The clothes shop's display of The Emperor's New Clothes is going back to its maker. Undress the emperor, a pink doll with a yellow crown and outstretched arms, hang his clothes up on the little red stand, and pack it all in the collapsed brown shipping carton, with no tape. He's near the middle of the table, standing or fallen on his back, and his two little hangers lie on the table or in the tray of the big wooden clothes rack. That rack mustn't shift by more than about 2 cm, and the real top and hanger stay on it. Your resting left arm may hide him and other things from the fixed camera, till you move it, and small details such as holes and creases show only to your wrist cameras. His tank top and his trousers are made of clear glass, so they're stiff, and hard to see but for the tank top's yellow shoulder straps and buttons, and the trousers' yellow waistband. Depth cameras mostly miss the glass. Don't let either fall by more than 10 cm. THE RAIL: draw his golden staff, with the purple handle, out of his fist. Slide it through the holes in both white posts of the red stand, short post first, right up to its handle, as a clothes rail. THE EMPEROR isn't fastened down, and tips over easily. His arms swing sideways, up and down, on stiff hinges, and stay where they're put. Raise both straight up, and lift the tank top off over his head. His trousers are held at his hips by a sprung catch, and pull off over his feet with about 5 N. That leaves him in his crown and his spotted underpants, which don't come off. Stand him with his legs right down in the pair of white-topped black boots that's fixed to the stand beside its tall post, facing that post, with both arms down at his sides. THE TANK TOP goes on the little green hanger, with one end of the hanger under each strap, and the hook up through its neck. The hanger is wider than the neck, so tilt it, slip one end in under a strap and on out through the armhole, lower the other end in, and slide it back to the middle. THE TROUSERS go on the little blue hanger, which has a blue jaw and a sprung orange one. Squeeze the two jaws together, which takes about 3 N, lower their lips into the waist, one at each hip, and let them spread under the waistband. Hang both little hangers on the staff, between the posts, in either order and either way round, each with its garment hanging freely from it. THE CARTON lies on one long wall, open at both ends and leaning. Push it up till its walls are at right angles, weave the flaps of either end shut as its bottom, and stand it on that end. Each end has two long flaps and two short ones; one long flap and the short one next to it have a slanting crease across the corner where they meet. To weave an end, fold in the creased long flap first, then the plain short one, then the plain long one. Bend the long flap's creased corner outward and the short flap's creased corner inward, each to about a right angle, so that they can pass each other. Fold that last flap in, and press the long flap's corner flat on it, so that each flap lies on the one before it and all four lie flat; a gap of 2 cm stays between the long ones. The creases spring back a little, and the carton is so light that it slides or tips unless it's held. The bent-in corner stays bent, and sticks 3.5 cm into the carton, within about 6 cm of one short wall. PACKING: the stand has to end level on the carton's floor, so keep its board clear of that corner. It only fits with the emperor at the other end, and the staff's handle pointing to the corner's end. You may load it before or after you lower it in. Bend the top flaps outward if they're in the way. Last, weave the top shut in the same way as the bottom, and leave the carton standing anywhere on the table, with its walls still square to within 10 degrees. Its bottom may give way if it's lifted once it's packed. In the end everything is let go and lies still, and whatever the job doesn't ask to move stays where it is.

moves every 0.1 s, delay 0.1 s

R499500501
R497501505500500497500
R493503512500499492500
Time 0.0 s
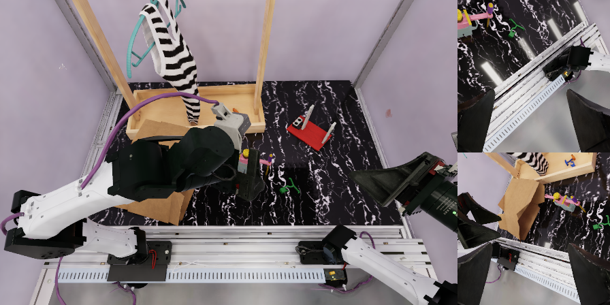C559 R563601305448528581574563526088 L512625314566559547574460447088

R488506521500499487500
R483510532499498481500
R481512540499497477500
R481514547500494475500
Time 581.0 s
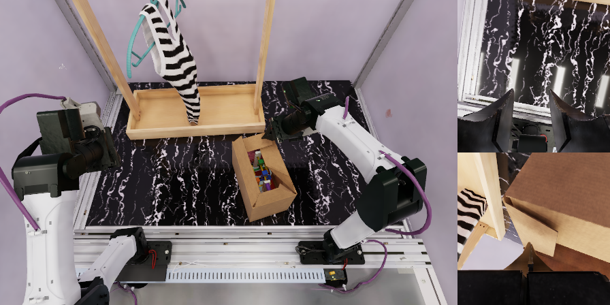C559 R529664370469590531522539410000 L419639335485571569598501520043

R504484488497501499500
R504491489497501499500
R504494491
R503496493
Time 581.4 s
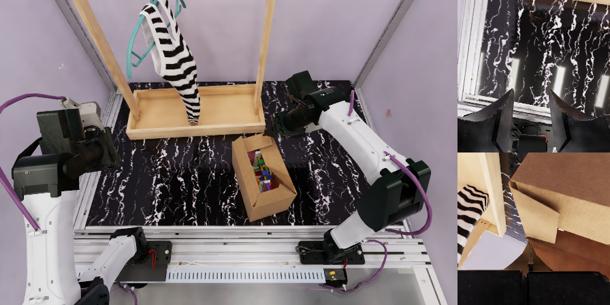C559 R530660369469590530521538410000 L419639335485571569598501520043

R503496494
R502496495
R502496495
R502495495
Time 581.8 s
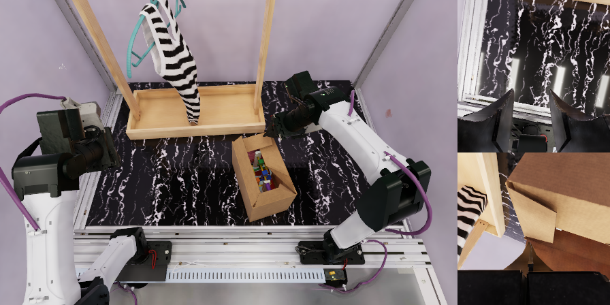C559 R530660368470591529522536409000 L419639335485571569598501520043

R502495495
R502495495
R502495496
R502495496
R502495496
R502495496
R502496497
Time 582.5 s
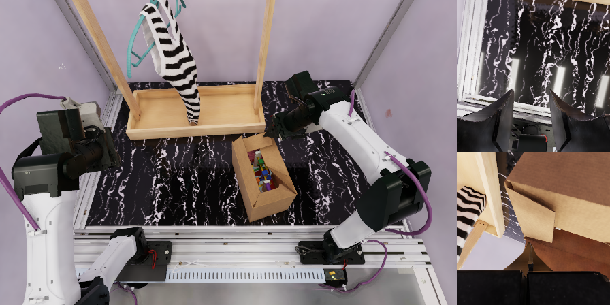C559 R530660368470591529521536409000 L419639335485571569598501520043

R502496497
R502495497
R502495497
R502495497
R501495497
R501495497
R501495497
R501496498
R501496498
R501496498
R501496498
R499495494501498500500
R496494490502496499500
R489491480503490497500
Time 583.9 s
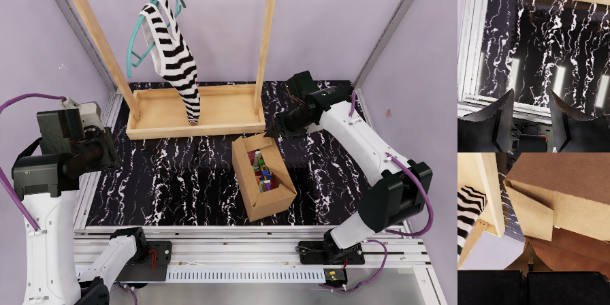C559 R530659367470591529521536409000 L419639335485571569598501520043

R483489471505485495500
R479488464506480493500
R479487461507478492500
R480487461508477492500
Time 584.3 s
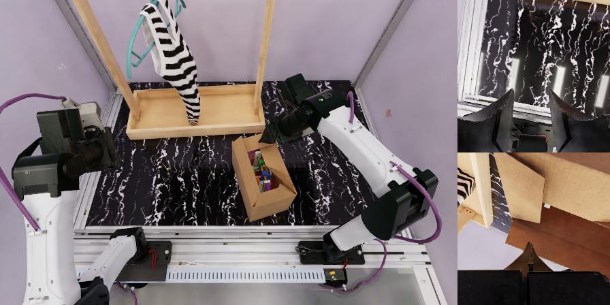C559 R524655359468590529534539414000 L419639335485571569598501520043

R481488461507477491500
R490494474505484492500
R489496475505484492500
R488498474506484491500
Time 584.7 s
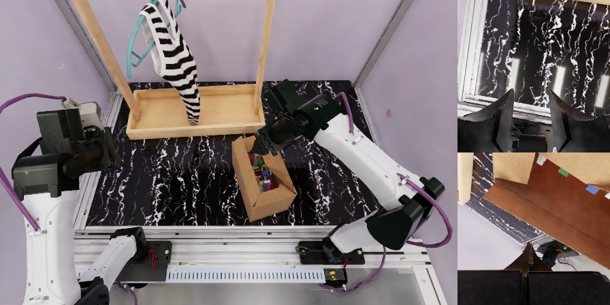C559 R517651348467590528552542426000 L419639335485571569598501520043

R487507478505486493500
R486514484504490495500
R491523495503495497500
R492530501502498497500
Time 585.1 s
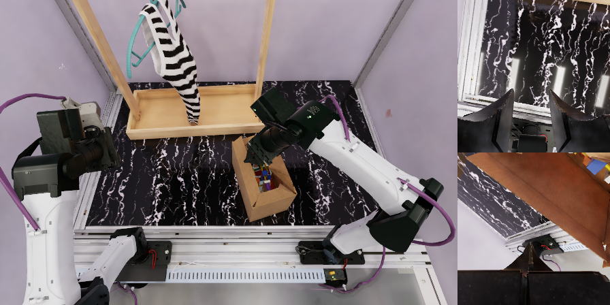C559 R512650340467590527562542434000 L419639335485571569598501520043

R490528502501499498500
R490521503
R497519506
R505521507
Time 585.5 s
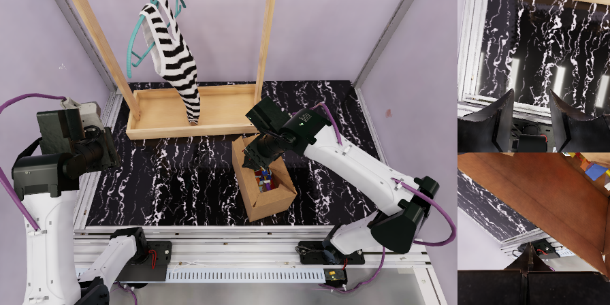C559 R511656339469591528564541436000 L419639335485571569598501520043

R513525508
R518523509
R521522511
R520523510502497500500
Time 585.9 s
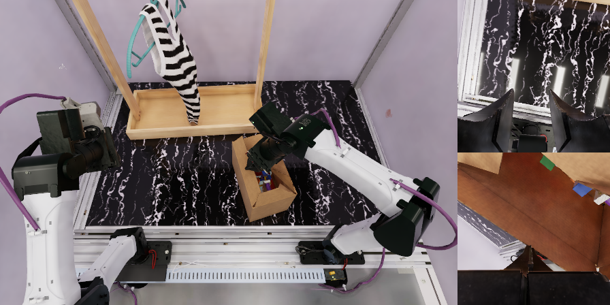C559 R514661341470591528563541434000 L419639335485571569598501520043

R516528508501497499500
R512532506501496499500
R508530504501496499500
R505527503501496499500
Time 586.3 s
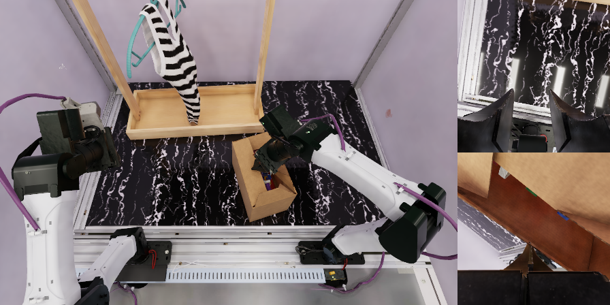C559 R519666342469591529562542434000 L419639335485571569598501520043

R504520502500497499500
R503516502
R504509501499498498500
R505504501499498498500
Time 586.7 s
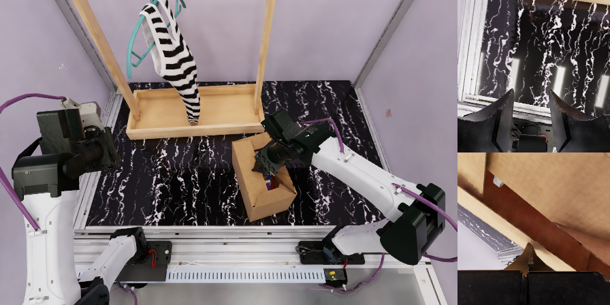C559 R519669343468590530563544436000 L419639335485571569598501520043

R505493501499498498500
R506482501499498498500
R506475501
R506477500499498498500
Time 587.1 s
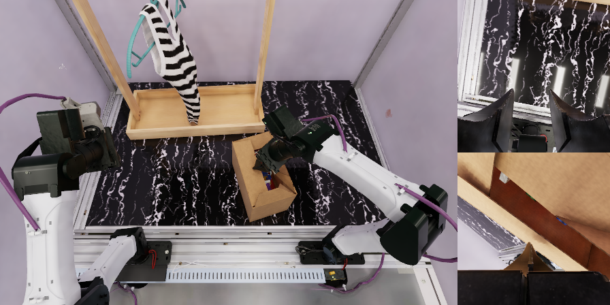C559 R519664343468590531563544436000 L419639335485571569598501520043

R507488498497498497500
R506497497496498496500
R505503498496498496500
R504507499497498497500
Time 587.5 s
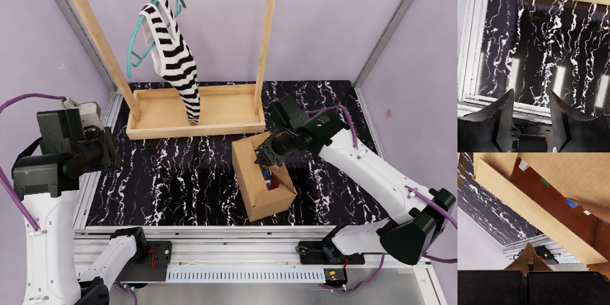C559 R520657343467589532562545436000 L419639335485571569598501520043

R503510500497498497500
R502510501497498497500
R501510502498498497500
R501510502498498498500
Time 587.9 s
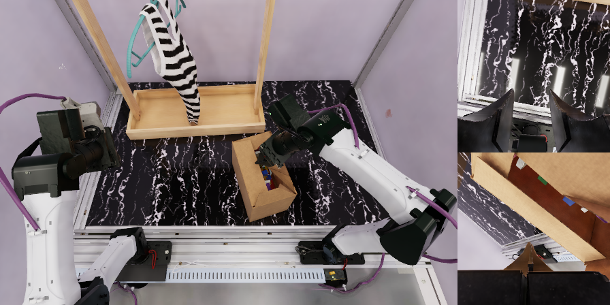C559 R521656343468590531563544436000 L419639335485571569598501520043

R501509503498498498500
R501509503498498498500
R501509503498498498500
R501509502498498498500
R500509502498498498500
R500509502498498498500
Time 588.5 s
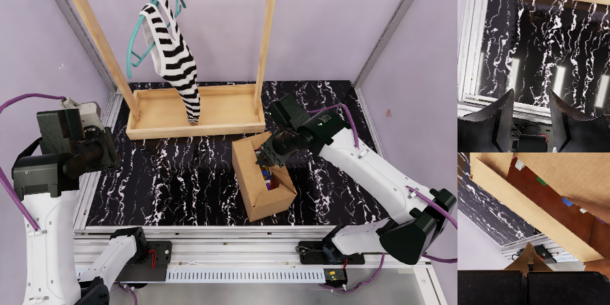C559 R521657343469590530563544436000 L419639335485571569598501520043

R500507501
R500507501
R500506501
R500507501
R500506501
R500506501
R500507501
R500506501
R500507501
R500506501
R500506501
R500506501
R500506501
R501501497499496498500
R502496492500494498500
R504482481502489496500
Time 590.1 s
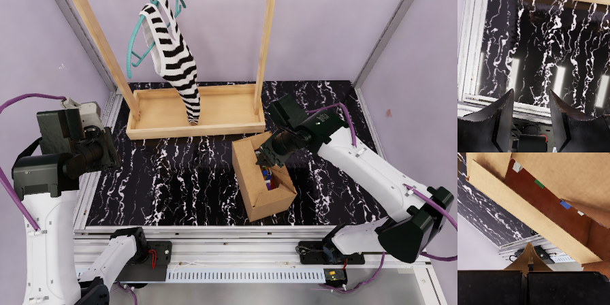C559 R521658343470591529565542437000 L419639335485571569598501520043

R506470471505485495500
R508467461507480494500
R512470453508478493500
R516483451508477491500
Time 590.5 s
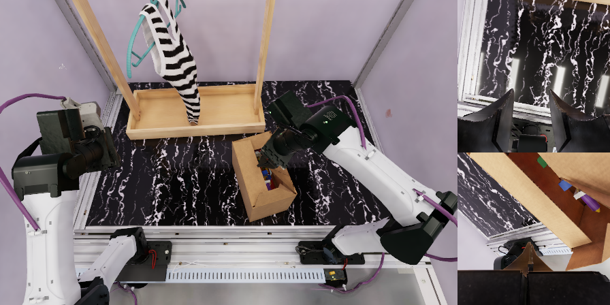C559 R521651338468591528572542445000 L419639335485571569598501520043

R518493453508478490500
R517507456508478490500
R517519458508479490500
R515530469505486491500
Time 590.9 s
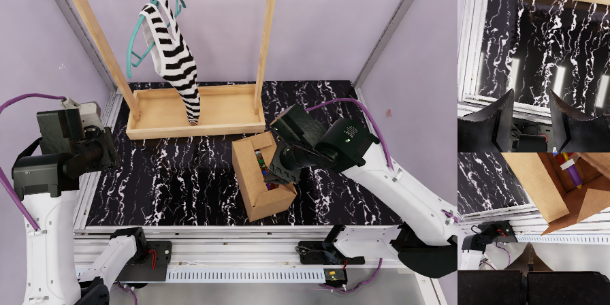C559 R524645323466590528584542467000 L419639335485571569598501520043

R511532481504492493500
R506531493503497496500
R501530497503499499500
R498523499504500501500
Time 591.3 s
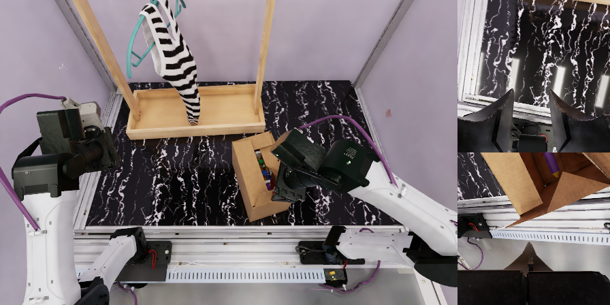C559 R529655313471592525591535479000 L419639335485571569598501520043

R497516500504500502500
R494510508504501502500
R492509516503502502500
R490511523503502501500
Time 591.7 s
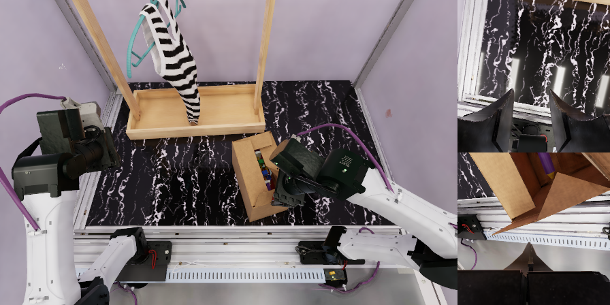C559 R529660312470592526592535481000 L419639335485571569598501520043

R489514528
R489519527
R489522524
R490525519
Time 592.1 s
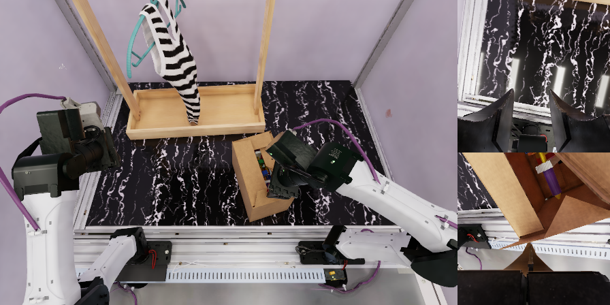C559 R527662319471592528591535478000 L419639335485571569598501520043

R491528514
R492526510
R494523508
R495517506
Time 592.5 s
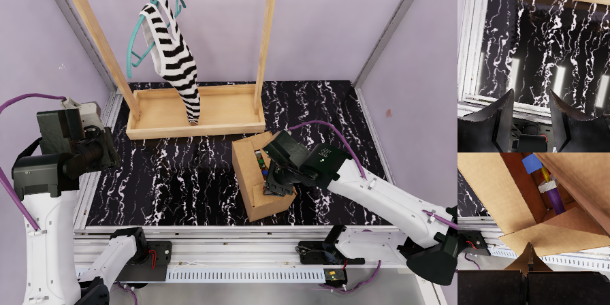C559 R525668323470591528591536479000 L419639335485571569598501520043

R496513504
R497505504
R497500504
R498489504
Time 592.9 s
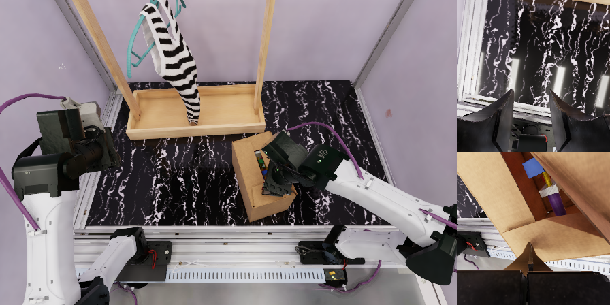C559 R524669323469591528591537480000 L419639335485571569598501520043

R498478505
R499471505
R501471503
R503482500
